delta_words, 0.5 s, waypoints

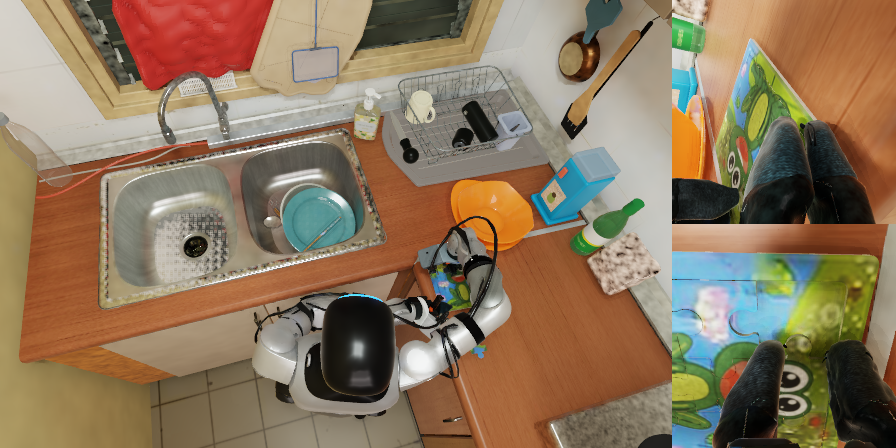R 317 996 399, 0 100 -1, -18 1 98, 23. L 308 997 285, 89 43 16, -32 84 -45, 0. Camera 1010, 2 88 47, 100 -2 0

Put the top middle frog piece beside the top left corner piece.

R right 1 tipaway 0 close 21 L left 15 down 26 away 6 tipnear 1 ccw 1 tipleft 5
